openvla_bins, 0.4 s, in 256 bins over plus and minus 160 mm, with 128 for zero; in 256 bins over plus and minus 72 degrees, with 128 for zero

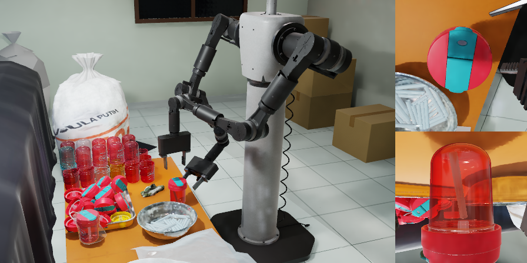R -42 243 1986, -60 68 -42, 72 23 -66, 80. L -102 146 1913, 0 94 35, 87 -16 46, 80. Camera 987, 0 -94 -34

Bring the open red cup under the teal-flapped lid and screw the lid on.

132 122 131 128 128 128 255 128 128 128 128 128 128 255
